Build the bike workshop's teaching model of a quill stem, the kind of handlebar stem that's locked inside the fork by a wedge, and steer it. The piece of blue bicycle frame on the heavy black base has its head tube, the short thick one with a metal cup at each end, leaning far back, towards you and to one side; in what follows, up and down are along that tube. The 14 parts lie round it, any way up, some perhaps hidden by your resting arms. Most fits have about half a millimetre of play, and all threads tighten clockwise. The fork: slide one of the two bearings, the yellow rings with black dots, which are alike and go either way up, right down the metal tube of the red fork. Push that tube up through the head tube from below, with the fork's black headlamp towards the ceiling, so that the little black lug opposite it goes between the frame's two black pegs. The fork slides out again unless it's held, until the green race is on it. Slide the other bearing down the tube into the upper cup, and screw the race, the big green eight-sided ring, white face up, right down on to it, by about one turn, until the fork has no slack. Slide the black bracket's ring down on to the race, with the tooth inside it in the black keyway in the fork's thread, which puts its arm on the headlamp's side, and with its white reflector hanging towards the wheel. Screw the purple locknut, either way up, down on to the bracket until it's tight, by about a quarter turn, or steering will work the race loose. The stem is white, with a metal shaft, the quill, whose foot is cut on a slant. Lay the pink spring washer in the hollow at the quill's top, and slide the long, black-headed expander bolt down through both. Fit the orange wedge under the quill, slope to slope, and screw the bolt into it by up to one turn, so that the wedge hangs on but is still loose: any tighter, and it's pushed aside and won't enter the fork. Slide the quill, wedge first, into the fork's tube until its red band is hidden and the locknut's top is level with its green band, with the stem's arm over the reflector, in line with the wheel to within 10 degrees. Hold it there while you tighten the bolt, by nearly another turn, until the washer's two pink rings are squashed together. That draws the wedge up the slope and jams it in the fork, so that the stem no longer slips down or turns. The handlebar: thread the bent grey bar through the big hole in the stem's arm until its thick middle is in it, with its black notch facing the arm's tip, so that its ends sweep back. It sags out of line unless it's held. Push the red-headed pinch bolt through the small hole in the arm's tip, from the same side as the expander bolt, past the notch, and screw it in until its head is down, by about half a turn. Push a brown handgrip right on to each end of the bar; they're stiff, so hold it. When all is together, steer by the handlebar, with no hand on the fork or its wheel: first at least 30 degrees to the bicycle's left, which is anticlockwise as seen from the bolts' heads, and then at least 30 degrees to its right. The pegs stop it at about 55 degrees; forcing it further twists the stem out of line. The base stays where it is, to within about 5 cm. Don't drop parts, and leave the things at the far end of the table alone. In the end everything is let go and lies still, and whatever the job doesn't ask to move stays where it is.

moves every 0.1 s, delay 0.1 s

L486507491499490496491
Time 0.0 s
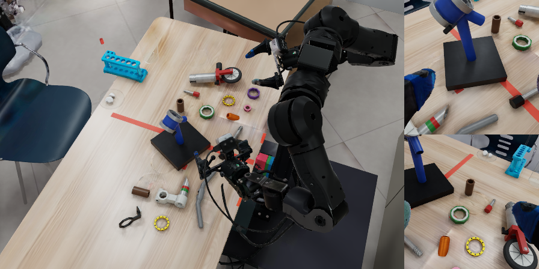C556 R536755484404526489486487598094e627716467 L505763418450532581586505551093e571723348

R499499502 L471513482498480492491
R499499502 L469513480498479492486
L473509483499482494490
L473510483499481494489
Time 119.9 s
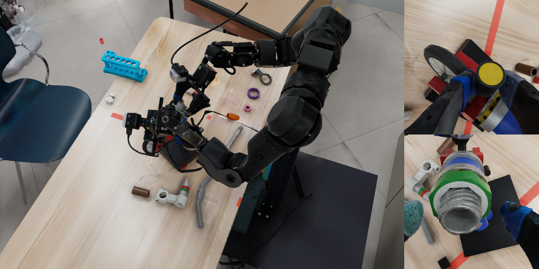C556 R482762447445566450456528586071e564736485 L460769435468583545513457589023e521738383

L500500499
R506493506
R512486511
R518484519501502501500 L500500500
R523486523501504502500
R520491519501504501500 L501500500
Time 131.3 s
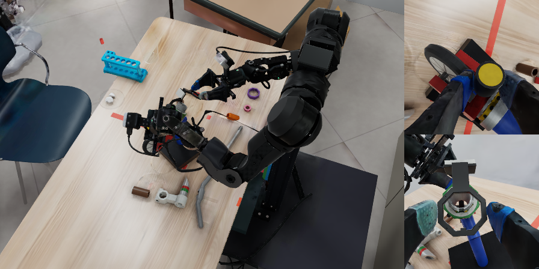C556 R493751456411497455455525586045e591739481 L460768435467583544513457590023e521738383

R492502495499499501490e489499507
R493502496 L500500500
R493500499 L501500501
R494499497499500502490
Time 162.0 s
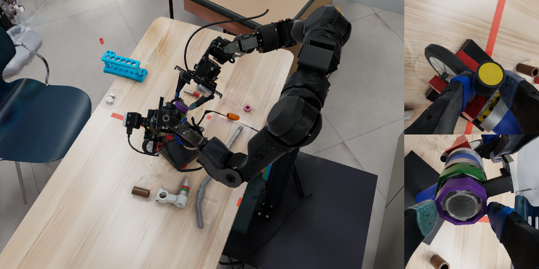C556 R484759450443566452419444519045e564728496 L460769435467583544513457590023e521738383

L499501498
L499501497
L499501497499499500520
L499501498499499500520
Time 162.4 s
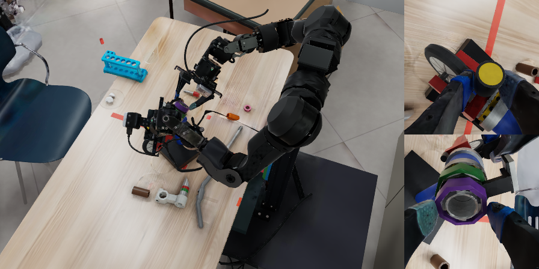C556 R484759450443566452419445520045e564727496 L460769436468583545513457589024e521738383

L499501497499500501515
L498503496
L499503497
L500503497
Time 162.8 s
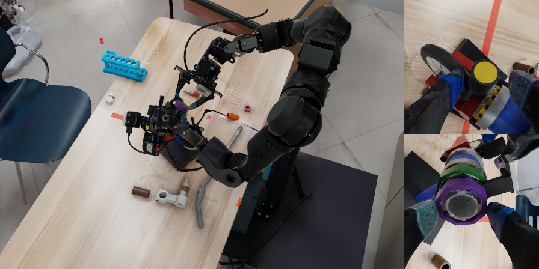C556 R484759450443566452419445521045e564727496 L460768436467583546513456589041e521738383

L500502498
L503493495
L506485491
L507477487
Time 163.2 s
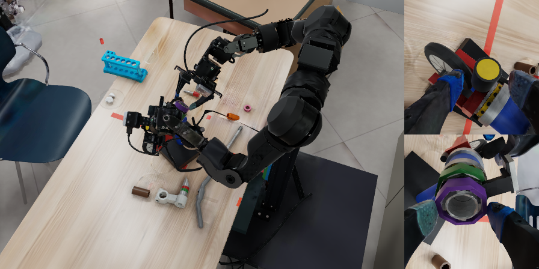C556 R484759450443566452419445521045e564727496 L461765434467583545514457589041e521737382

L509474485
L505484491
L501495498
hold
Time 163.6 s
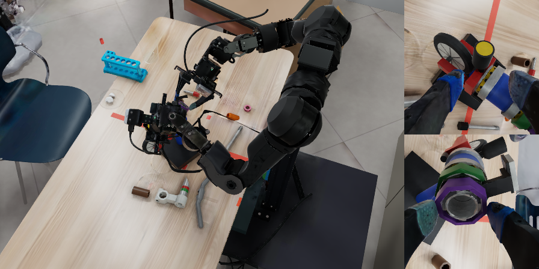C556 R484759450443566452419445521045e564728496 L463758430466583545514457589041e521737378

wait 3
R499500499497503498490
R498500499493507496490
R499500500488512491490
R499500499485516488490e499498502
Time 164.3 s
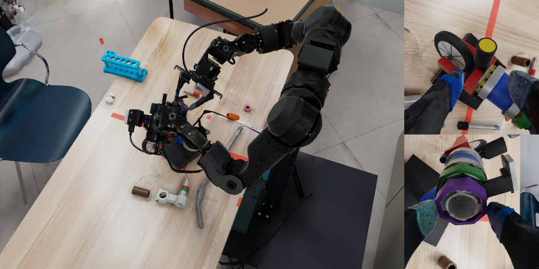C556 R484759450443566451418453533045e564728496 L463759430466583545514457589041e521737378

R499500499488514490490e497494506
R499500499493509493490
R499500499494508494490
R499500499493508494490
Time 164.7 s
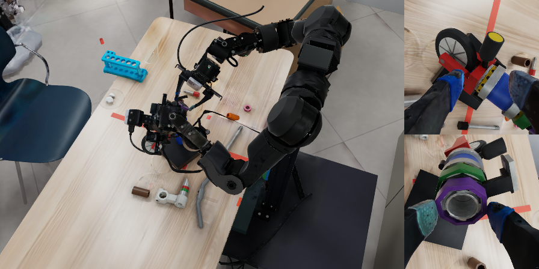C556 R484759450443566451420470552045e564727496 L463759430466583545514457589041e521737378

R499500499493508494490e498496503
R499500499493508494490e498495504
R499500499494508494490
R499501499493508494490
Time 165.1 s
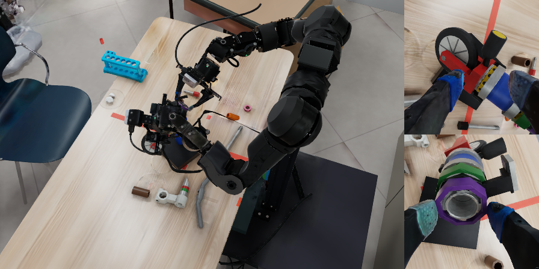C556 R484759450444566451425483563045e563727496 L463759430467583545514457589041e521737378

R500501499493508494490
R499500499493509494490
R499500499492509494490
R500500500500500500490
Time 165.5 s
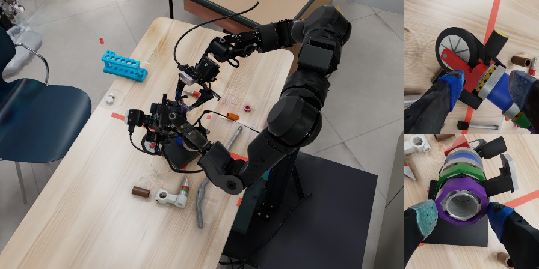C556 R484759450444567451430493571046e563728496 L463759430467583545514457589041e521737378

R500500500500500500460
R500501500499501499460
R501501500499501499460
hold
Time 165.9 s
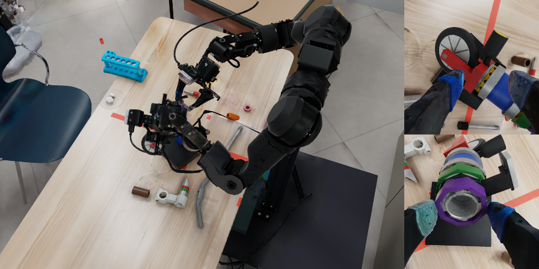C556 R484759450444567451430493571046e564728496 L463759430467583545514457589041e521737378

hold
R500500500500500499519 L505515486493502496500
R500500500500500499519 L510530472487504492500
R508493506500500500515 L512539464483505490500
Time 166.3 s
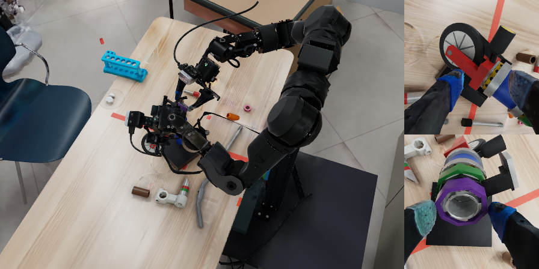C556 R484759450444566450430494571062e565727497 L465764426472588539514463592041e521736376

R515486512 L512539464483506490500
R518490511495505494500 L512538464483506490500
R519499503489509488500 L512538463483506490500e494490485
R520505498486510485495 L512538464483506490500e493490487
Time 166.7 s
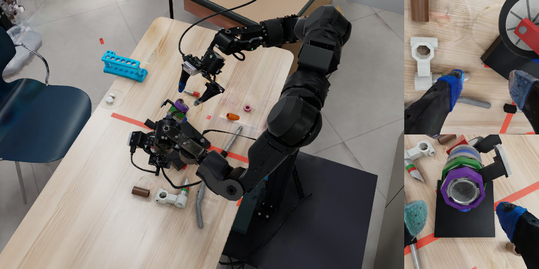C556 R489755453445566449434503575063e568726499 L470778414487597522518481597041e521735372

R519507497485510485495 L510536462483506491500
R518508497484511484495 L508534464484505491500
R519508497484512483500 L510536464483505490500
R519507497484511484495 L506521479490503495500
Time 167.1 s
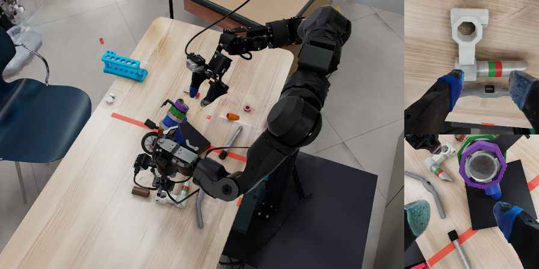C556 R497757451451564441455538580057e574728499 L476795396504600495525504597041e519732369

R519508496484510485500 L502506496498501498500e495495498
R519508497484511484500e518512488 L498499502e494493496
R519508496483512483500e520515484 L497498498
R518506493482512484494 L497498498
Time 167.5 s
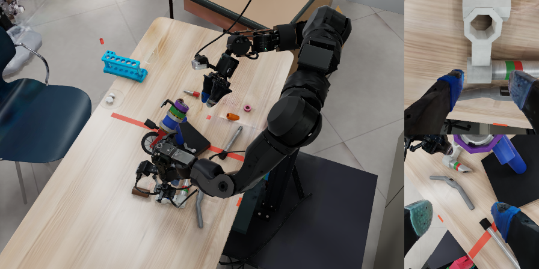C556 R503759450454561436477562575054e580730497 L477797396506600493527505596041e517731370

R518506494483511485494 L498499499
R519506494483511484500
R520507495482512483500e521517471
R520506493480512482500e521519461 Le494493495
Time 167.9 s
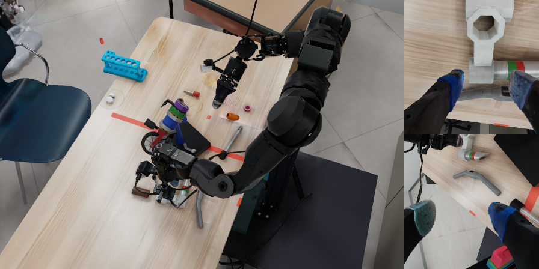C556 R510762448455555429506581559049e587734491 L477797396506600493527505596041e517731370

R520506494480514482500 Le494492495
R512504497488508490500 L498499497
R506501498496501497500e504503490
hold
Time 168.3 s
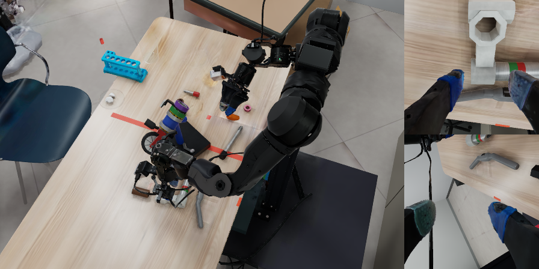C556 R516764446455548425530588538049e594739480 L476797395505600493527506596041e516730369

hold
hold
hold
hold
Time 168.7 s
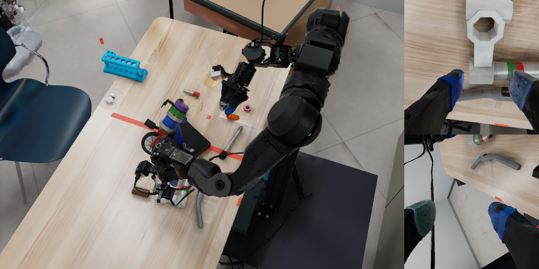C556 R516763446455548425530588538049e594739479 L477797396505600493527505596041e515729369

hold
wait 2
L499509499499500501500
L499516499
L501518500499501500500
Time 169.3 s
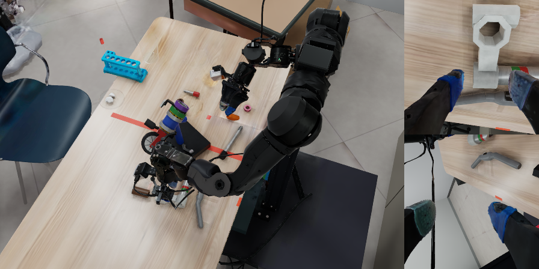C556 R516763446455548424530588538049e594739479 L475799394504600492526507596041e515730369

L502512501
L502510501
L502509502
L502509502
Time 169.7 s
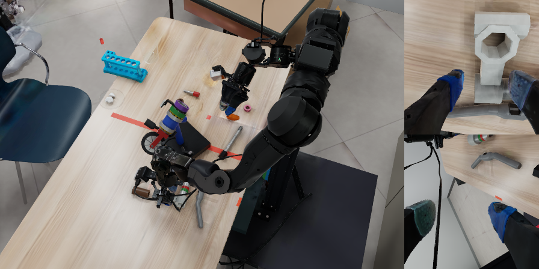C556 R516763446455548424530588538049e594739479 L476804394504600491526507596041e516731372

L502509502
L502506503
L501506503
L501507503
